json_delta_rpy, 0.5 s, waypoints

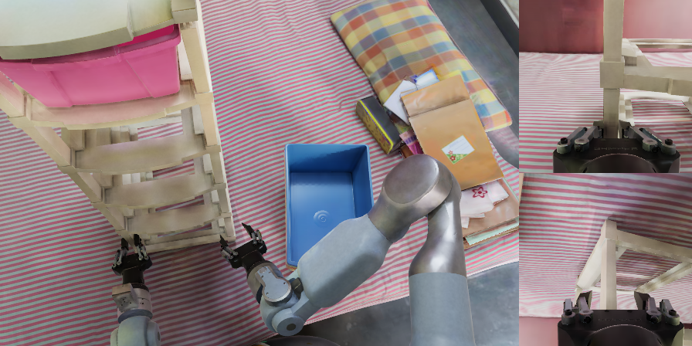R 429 53 161, 77 26 -58, -32 95 0, 60. L 485 314 130, 94 7 -34, 7 -100 0, 21. Camera 106 45 1241, 40 -7 -91, -19 -98 0

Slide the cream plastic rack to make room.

{"right": {"position": {"x": 49.5, "y": 12.4, "z": -41.9}, "rotation": {"roll": 0.0, "pitch": 0.0, "yaw": -2.1}, "grip": 0.60}, "left": {"grip": 0.17}}
